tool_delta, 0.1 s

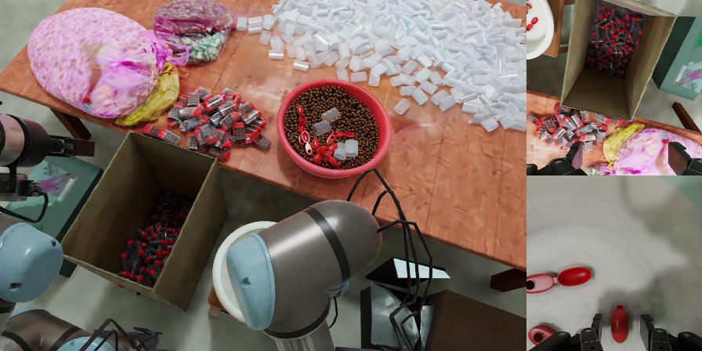R 3 1174 175, 0 100 -1, -39 -1 -92, 44. L -358 607 350, 3 89 45, -100 1 7, 88. Camera 1014, 2 90 44, 100 -2 0

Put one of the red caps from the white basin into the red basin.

R500499506500500500496 L500500500500500500501
